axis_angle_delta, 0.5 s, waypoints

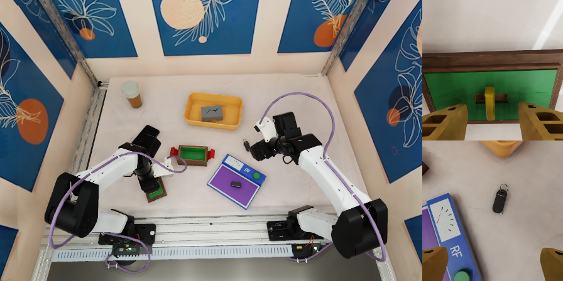R 276 -199 151, 48 30 -83, 52 -85 0, 74. L 185 233 35, -1 0 -100, -93 -38 1, 42. Camera -172 -12 961, 51 0 -86, -2 -100 -2

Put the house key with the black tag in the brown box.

right position: 0.0 0.0 0.0; rotation: 0.02 -0.68 -0.74 0.2; gripper: 7.5
left position: 0.2 -0.1 4.9; rotation: -0.19 -0.59 0.79 1.0; gripper: 6.0
